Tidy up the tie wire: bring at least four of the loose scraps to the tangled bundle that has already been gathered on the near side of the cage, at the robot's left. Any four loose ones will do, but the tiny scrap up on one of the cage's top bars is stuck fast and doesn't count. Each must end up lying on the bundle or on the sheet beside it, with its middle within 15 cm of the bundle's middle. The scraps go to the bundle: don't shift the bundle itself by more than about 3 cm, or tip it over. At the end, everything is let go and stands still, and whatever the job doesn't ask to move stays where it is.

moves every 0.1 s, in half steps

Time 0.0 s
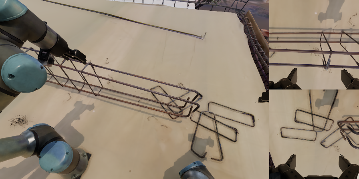C552 R625594308513588546404500529087 L432595371514588545405500530088

L503500505498496500500
L510500520491488498500
L521502543481476496500
L528510566473464495500
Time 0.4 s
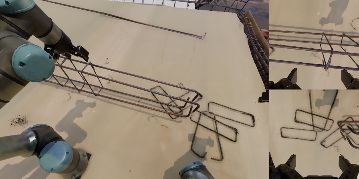C552 R625594308513588546404500529087 L434595376512591539402504521088

L533520585466454495500
L536532599462448495500
L534544607460444496500
L528558609461442500500
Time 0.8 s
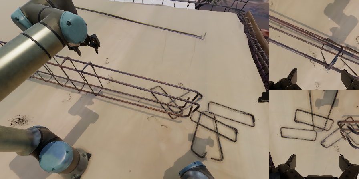C552 R625594308513588546404500529087 L441602394504598519401507486088

L521566604465444501500
L517566593470450502500
L510556571476462501500
L505538546484476501500
